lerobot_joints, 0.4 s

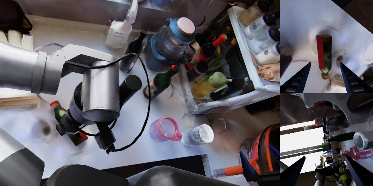R joints 50 -45 -28 -117 -159 59 -100, 236 -303 258, 78 62 -6, -14 9 -99, 96. L joints -51 80 -57 -142 76 85 142, 194 244 99, -13 4 -99, -79 61 12, 69. Camera 63 243 709, 44 -25 -86, 19 -91 36
{"right_j1.pos": 50.0, "right_j2.pos": -44.8, "right_j3.pos": -28.3, "right_j4.pos": -117.3, "right_j5.pos": -158.6, "right_j6.pos": 59.0, "right_j7.pos": -100.0, "right_grip.pos": 93, "left_j1.pos": -50.6, "left_j2.pos": 79.9, "left_j3.pos": -57.3, "left_j4.pos": -141.6, "left_j5.pos": 76.2, "left_j6.pos": 85.4, "left_j7.pos": 141.5, "left_grip.pos": 67}

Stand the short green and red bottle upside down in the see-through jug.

{"right_j1.pos": 50.0, "right_j2.pos": -44.8, "right_j3.pos": -28.3, "right_j4.pos": -117.3, "right_j5.pos": -158.6, "right_j6.pos": 59.0, "right_j7.pos": -100.0, "right_grip.pos": 93, "left_j1.pos": -46.3, "left_j2.pos": 75.8, "left_j3.pos": -62.1, "left_j4.pos": -138.5, "left_j5.pos": 67.2, "left_j6.pos": 83.0, "left_j7.pos": 141.6, "left_grip.pos": 67}
